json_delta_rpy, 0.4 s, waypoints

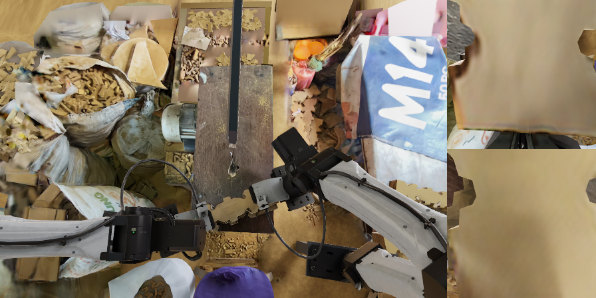R 147 -83 420, -13 24 -96, 89 46 -1, 6. L 28 153 437, 8 -9 -99, -88 -48 -3, 7. Camera 58 -2 1123, 26 11 -96, 14 -99 -7

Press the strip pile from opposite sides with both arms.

{"right": {"position": {"x": 13.1, "y": -33.7, "z": 41.6}, "rotation": {"roll": -0.4, "pitch": 0.1, "yaw": 0.1}, "grip": 0.05}, "left": {"position": {"x": 16.3, "y": 29.7, "z": 52.6}, "rotation": {"roll": 5.4, "pitch": 4.9, "yaw": -1.2}, "grip": 0.06}}
